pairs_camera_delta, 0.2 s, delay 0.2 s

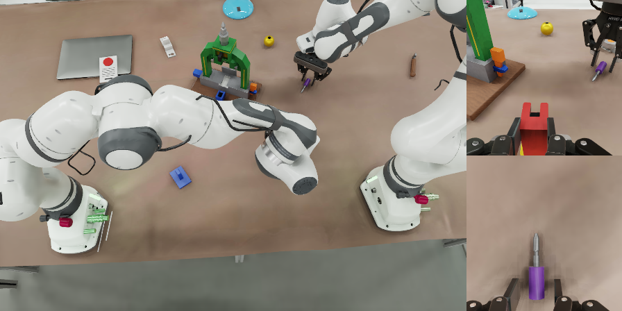R 303 -305 1272, -6 50 87, -85 -48 22, 39. L 168 -119 1114, -5 -58 81, 100 -7 2, 29. Camera 1057, -1 -41 -91

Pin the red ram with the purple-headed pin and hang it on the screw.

R: position x=+0 y=+0 z=+2 rotation rx=-0.1 ry=+0.0 rz=+0.0 grip=-39 | L: position x=+0 y=+0 z=+0 rotation rx=-0.1 ry=+0.0 rz=+0.0 grip=-29
